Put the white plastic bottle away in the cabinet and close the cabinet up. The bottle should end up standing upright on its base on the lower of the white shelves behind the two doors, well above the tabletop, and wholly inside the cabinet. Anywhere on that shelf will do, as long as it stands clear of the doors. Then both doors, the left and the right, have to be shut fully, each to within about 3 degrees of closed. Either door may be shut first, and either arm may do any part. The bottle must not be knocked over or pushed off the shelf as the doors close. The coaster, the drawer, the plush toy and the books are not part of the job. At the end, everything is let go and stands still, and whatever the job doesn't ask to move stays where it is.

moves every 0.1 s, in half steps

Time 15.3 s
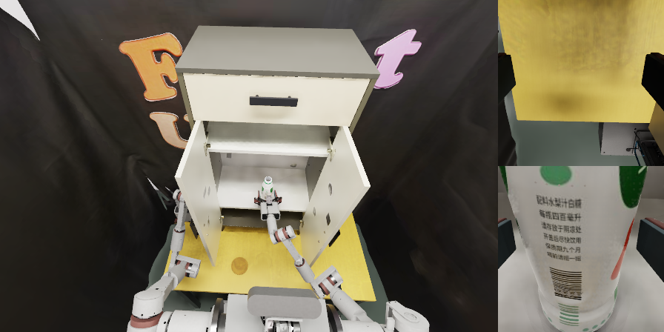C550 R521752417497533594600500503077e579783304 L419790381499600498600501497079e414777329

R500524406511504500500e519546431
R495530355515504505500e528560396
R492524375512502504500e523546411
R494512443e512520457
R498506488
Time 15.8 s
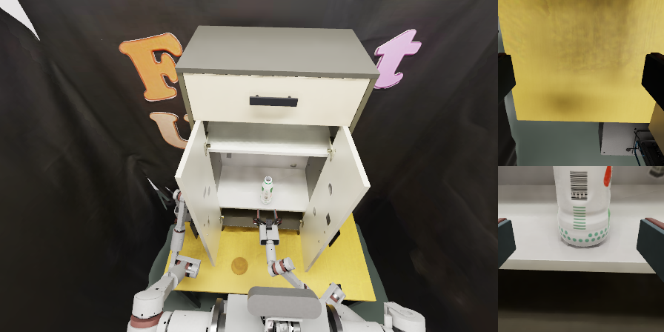C550 R520756393499525597600502501077e584793288 L419790381499600498600501497079e414777329

hold
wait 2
R509512497e512506491
R536544482502506499500e537520467
R566586461503510497500e571536431
R583618431506510493500e602542396
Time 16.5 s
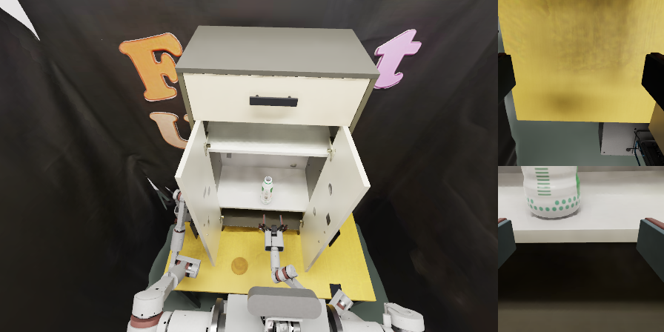C550 R530768387504522598600502495077e595797277 L419790381499600498600501497079e414777329

R590636398506506493500e625536364
R585642366504500492500e639518346
R572634337502492493500e644496336
R557616319498484494500e642470337
R544596318493480498500e629452352
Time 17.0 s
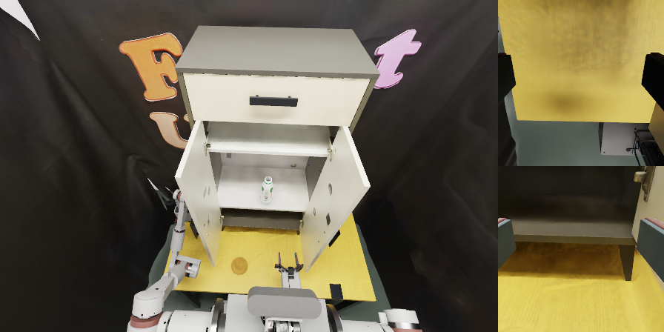C550 R549800348499518598600499501077e629798240 L419790381499600498600501497079e414777329

R528568332492480501500e611442378
R516546364492482501500e582446410
R510528417494488500500e549464448
R505512466e518486480
R502502493
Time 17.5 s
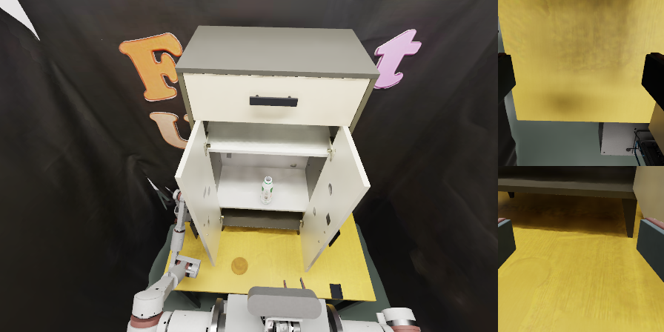C550 R552809324488522597599500512077e647787221 L419790381499600498600501497079e414777329

hold
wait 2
R527502505500502500500e516488490
R593504515506506500500e561456469
R654498520512504498500e606418452
R675488517512498491500e627390451
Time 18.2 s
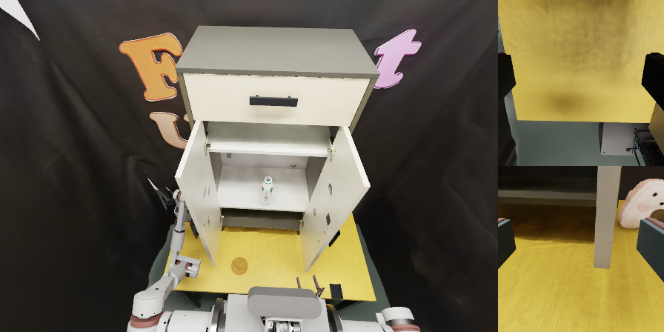C550 R574807328490516598599500510077e659778215 L419790381499600498600501497079e414777329

R653480512509494490500e612388463
R596482507505492492500e573420479
R542492504502498495500e530466495
R510498503
hold
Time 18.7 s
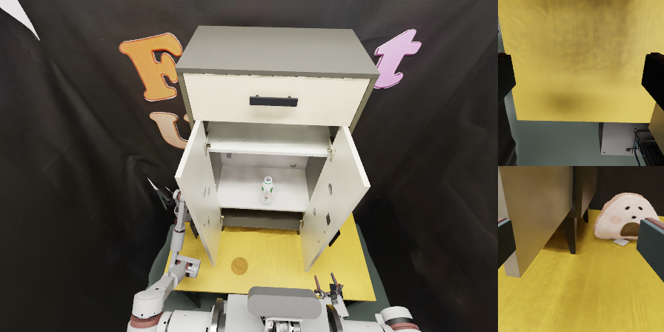C550 R591805329487513598599496513077e674763211 L419790381499600498600501497079e414777329

hold
hold
R495498510500496500460 L512502498500502494460
R491498521498492501460 L521504494500506487460
R490498525498492501460 L525506493501506487460
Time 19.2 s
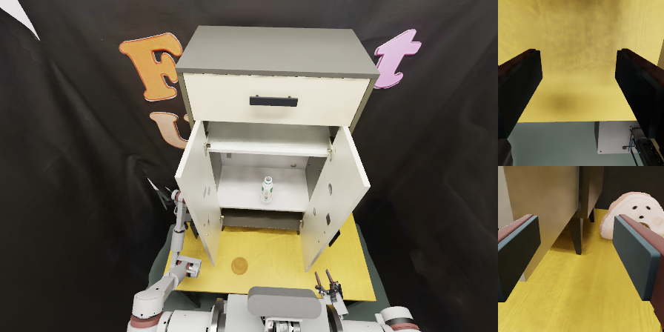C550 R589805331483514598598497517042e674764212 L422791381504600498600496495042e415777328

R491498527501494502460e494506502 L526506495501506487460
R490498525501494502467e492506496 L523506494500506487466
R491498522500494500480 L523506494501506487480
R492498524500494500500 L525506493501506487500
R491498527501492502500 L525506493499506485500e529506492
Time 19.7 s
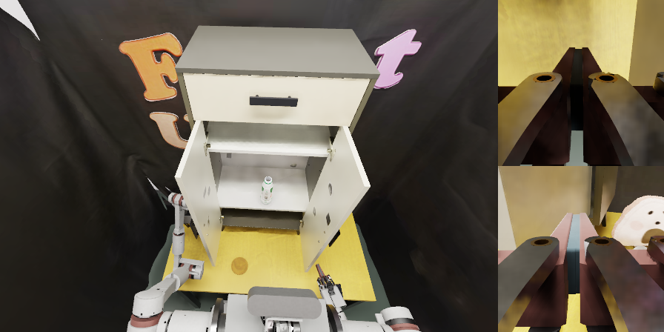C550 R586804338476513596597498524000e674765214 L428792379517599499598483489000e419779326

R489498528501492502500 L526506495501506485500e531506493
R492498524500494500500e491508499 L524504495501504487500
R489498523500494500500e487508494 L523506494500506487500
R492498524500496500500 L525504493501506487500
R490498525500494500500 L525504493501506487500
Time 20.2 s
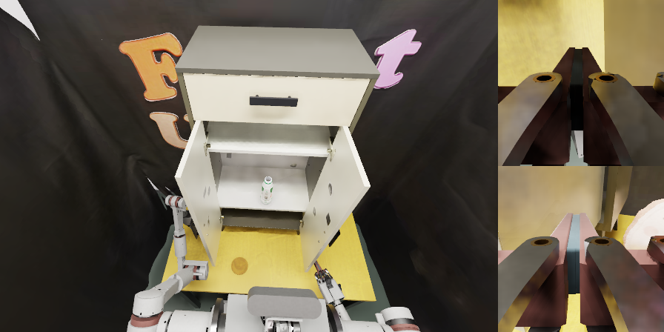C550 R582804344470514594595499530000e673767216 L435793378529596498594471484000e425781323

R488498526501492502500 L525506493501506485500
R489498523501494502500 L523506494500506487500
R487498522500496500500e489514504 L523506494500506487500
R485498523500494500500e486516503 L525506493501506487500
R485498523 L525508493501506487500
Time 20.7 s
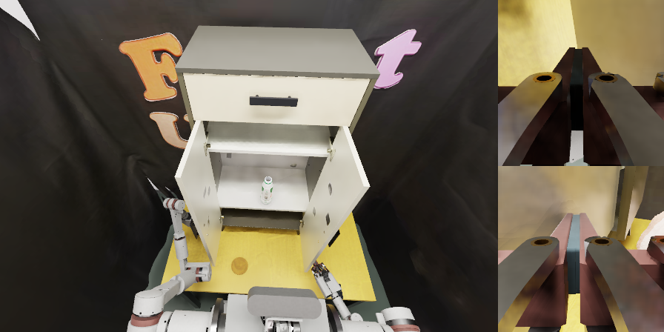C550 R579803350465514593593500536000e672770220 L442795376541591497589459478000e428782321

R485498523500496500500 L525508493501506485500
R484498521500494500500 L523506494501506487500
R484498519 L523508494502504489500
R481498518500498500500 L525510493501504487500
R478498516 L524512491501506487500
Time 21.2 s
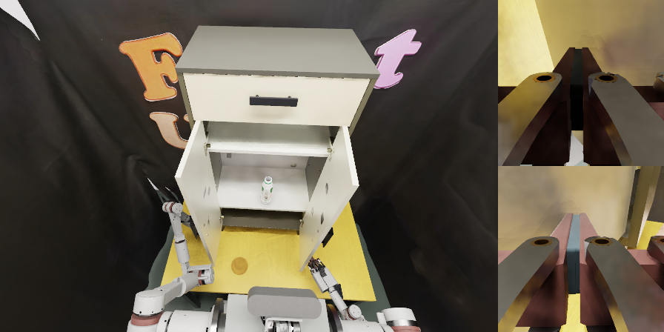C550 R574803355462514591592500539000e671774226 L448797375552585497581449472000e431785317

R476498517501496502500e482518509 L525512493504504488500
R478498516e481518507 L523510494504504488500
R483500517 L525512493504504488500e493514475
R480500516 L524514495505502490500e490518472
R478498516 L521516494505502492500
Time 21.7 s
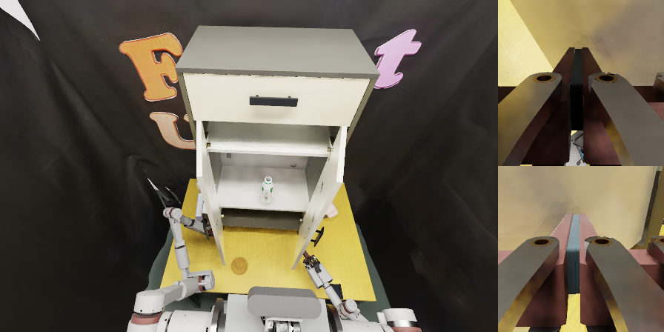C550 R568803359460514591591501541000e667779230 L455800373561579498574442467000e432788311

R476498517 L523516494505502490500
R479498518 L523514494505502490500
R479500518500504500500e471522508 L525512497507502491500
R481498518e463526503 L524510502509502490500e491514469
R478498516500504500500 L526510501509502490500e486516469
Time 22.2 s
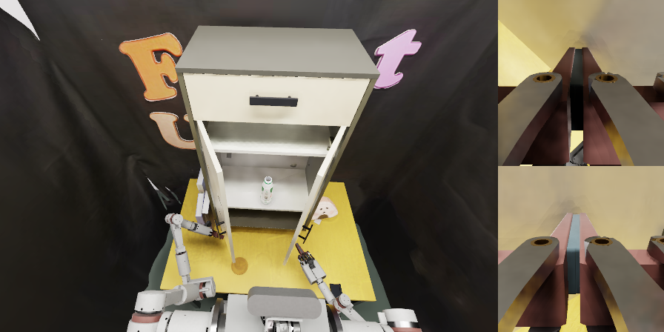C550 R563803364462514591592500538000e661784234 L462803373569573503568437462000e433791304

R479500518500504500500 L525512499507502491500
R479498518501504502500 L523512500505500492500
R481498518500506500500 L525508504507498491500
R481500518500506500500 L526506507511500490500e491512469
R479498518501504502500 L526506507511500490500e484514468
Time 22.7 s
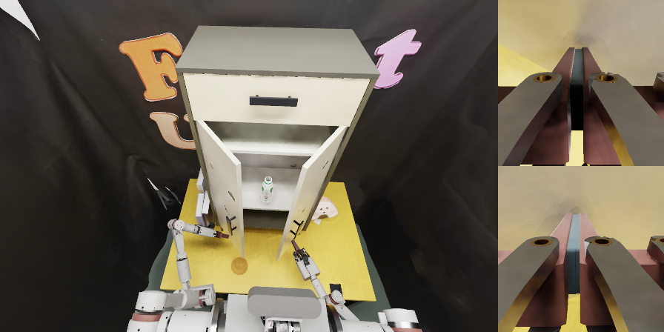C550 R558803369466514593594501534000e653789238 L469805375575565509562435456000e434794296

R479498518500506500500 L526508507510498492500
R479498518 L524508506510498492500
R480500520500504500500 L522504509509498490500
R482500521500506500500e449520500 L524502513509496490500e487510471
R480500520501508502500e446520499 L524502514512496491500e479512467
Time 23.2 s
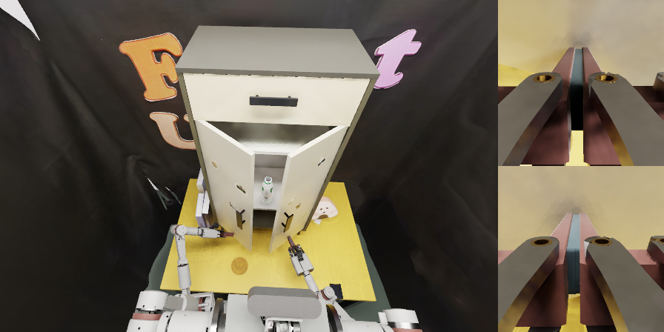C550 R553803374472514595596500529000e643794241 L476806379580557518557435451000e434796289

R482498521501508502500 L522504513512496491500
R481500518500504500500 L519504512510496492500
R485498523500506500500 L517502513508494493500
R486498524500506500500 L518502515510494492500e485508471
R485498523500506500500 L517502517512494491500e476508468
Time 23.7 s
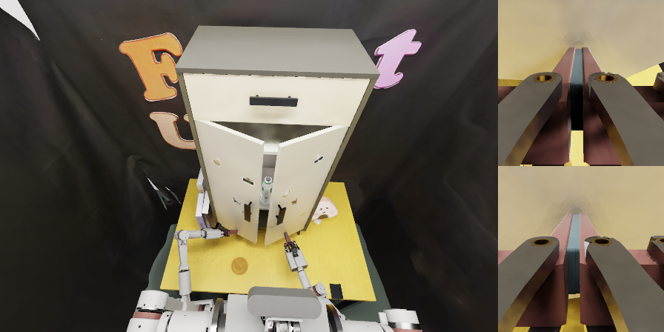C550 R549803380477514596597500523000e633798244 L481806383583548528555436447000e433798282

R486500524500506500500e458510507 L517502517511494494500
R487500522501504502500 L514502516509494495500
R489500521501506502500 L514500516511494494500e491504476
R490500525500506500500 L514500520511492494500e482506475
R491498527500506500500 L512504521509492495500
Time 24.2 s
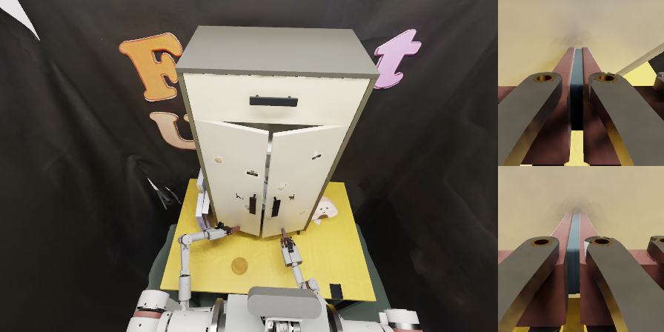C550 R545803386482513597598500518000e624800247 L484805389583540538555438444000e432799276

R491498527 L512502521511492494500
R489498523500504500500 L514500520511492494500
R494498524 L511502517e471504498
R494498525 L508502516e455504510
R496498518 L502504512
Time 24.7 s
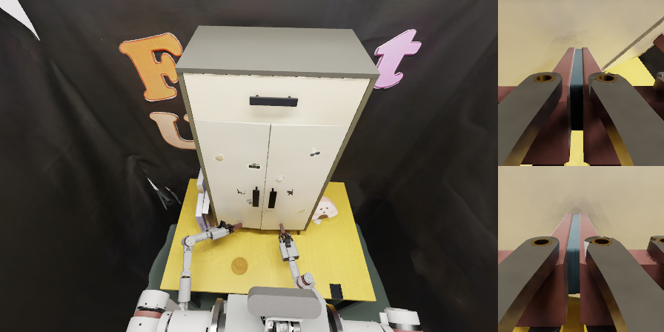C550 R544803393485513598599500515000e619801252 L487806394583535544556440443000e429800274

R499498513 L503502509
R499500509 L502500510
R501500508 L501500508e473500508
R500500504 Le474500505
hold
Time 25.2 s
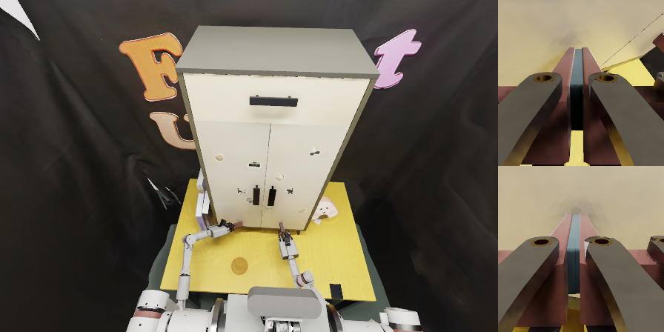C550 R544803394485513598599500515000e619801254 L488806395583535543556439443000e426800276

R500490494 L499490492
R499482485 L500482483
R498480484 L500478483
R499480481 L499480481e486502490
R499480481 L499480481e481502490
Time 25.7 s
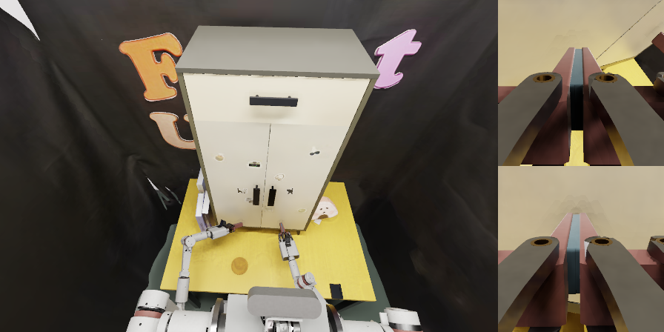C550 R543798391485513598599500515000e619801252 L488801392583535544556439443000e425800274

R498478482 L499480481
R498480484 L498482482
R498490490 L500490489
hold
hold
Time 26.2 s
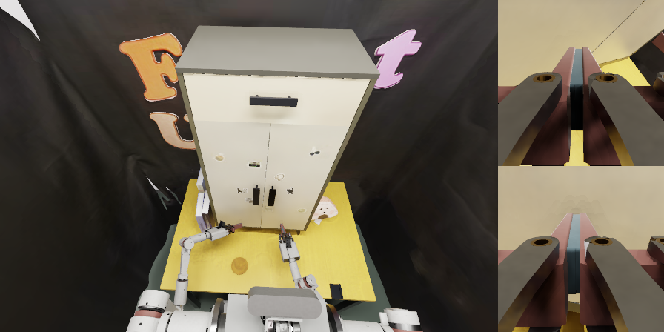C550 R543795388485513598599500515000e619801251 L487798389583535544556439443000e424800272

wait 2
R501496491500500500540 L499500492500504500540
R500492483500500500540 L498500484500506500540
R498490482500500500540 L498500484500504500540
R499492485500500500540 L499500485500504500540
R500494487498500501538 L499500485500504500537
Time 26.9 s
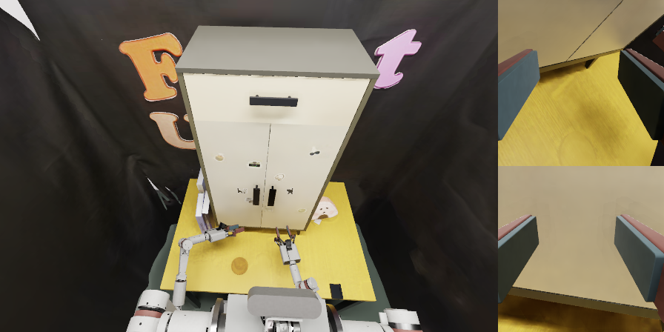C550 R543793385485513598599500515060e620800248 L488798385585535540553439441061e422800271

R500494487500500500526 L500500487501502502524
R500492487500500500511 L500498487501502502509
R500496489 L498498490500504500500
R499496492 L499500492
R499496492 L499500492
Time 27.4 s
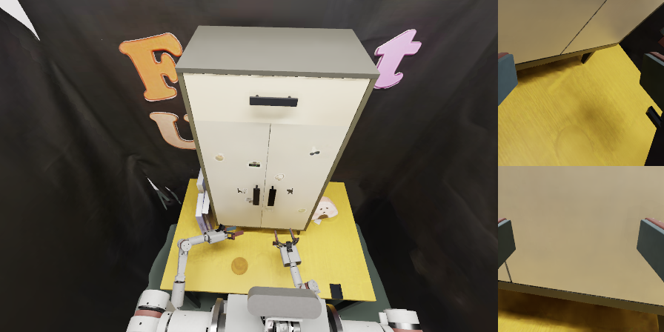C550 R543792382485514598599501515077e620800246 L487798383585535538552439440077e421800270

R499496492e492498484 L499500492500502500500
R500496494e491498482 L500500494
R500498494 L500500494
R500496494 L500500494500502500500
R500496496 L500500496
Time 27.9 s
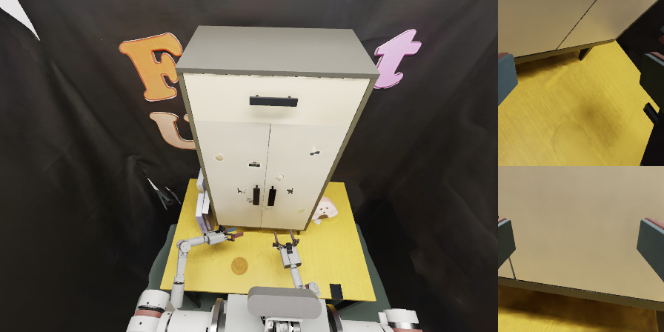C550 R543791380485514598599500515077e619800243 L487798381586535537551439439077e420800269

R500498496 L499500496
R500498496 L499500496500502500500
R499498496 L500500496
R499498496 L500500496e511500500
R500498496 L500500496e511500502
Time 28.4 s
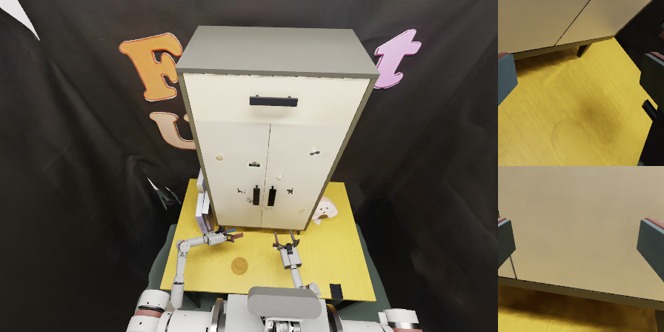C550 R543790379485514598599500515077e619800243 L487798379586536536550439439077e420800269

R500498496e493498486 L499498498500502500500
R500498496e490498484 L499500496
R500498496 L500498496
R500498496 L500500496
R500498496 L499500496500502500500
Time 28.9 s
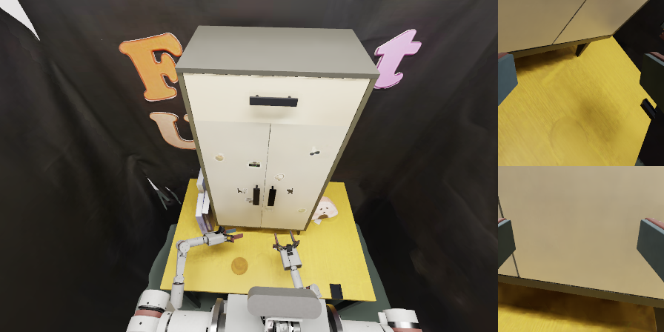C550 R543790378485514598599500515077e618800240 L487798378587536535550439439077e420800269

hold
hold
Le511500500
Le511500500
hold
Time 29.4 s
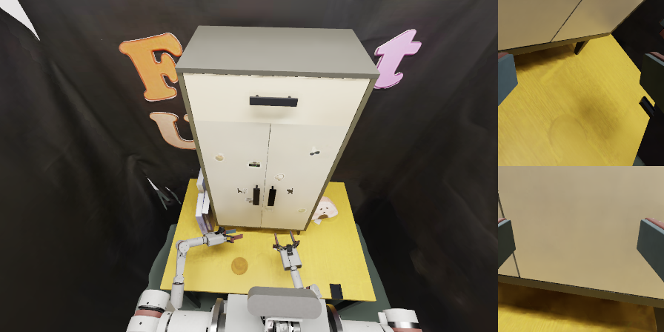C550 R543790377485514598599500515077e618800240 L487798378587536534549439438077e421800269

hold
hold
hold
hold
hold
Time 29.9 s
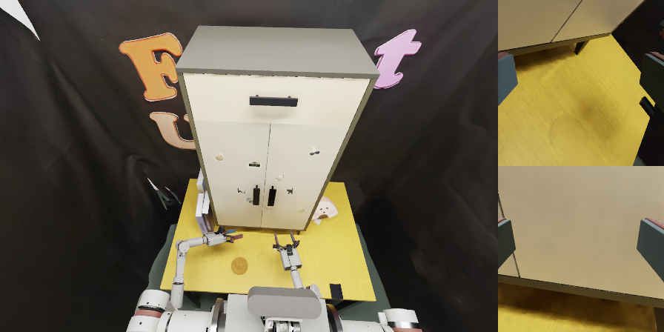C550 R543790377485514598599500515077e618800240 L487798378587536534549439438077e421800269

hold
hold
hold
hold
hold
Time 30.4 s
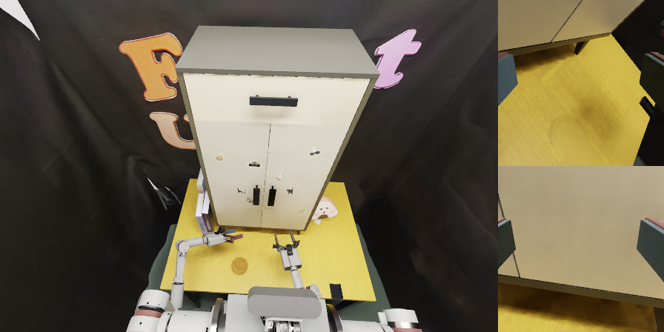C550 R543790377485514598599500515077e618800240 L487798378587536534549439438077e421800269

hold
hold
hold
hold
hold
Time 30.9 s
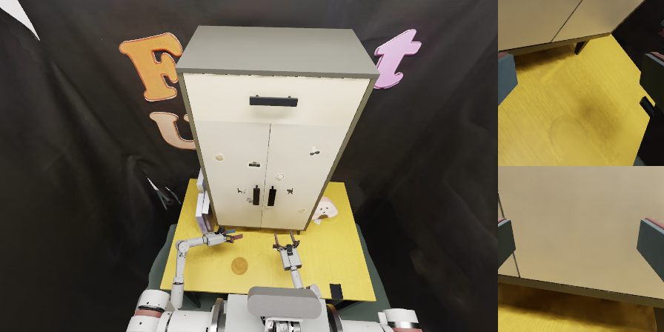C550 R543790377485514598599500515077e618800240 L487798378587536534549439438077e421800269

done
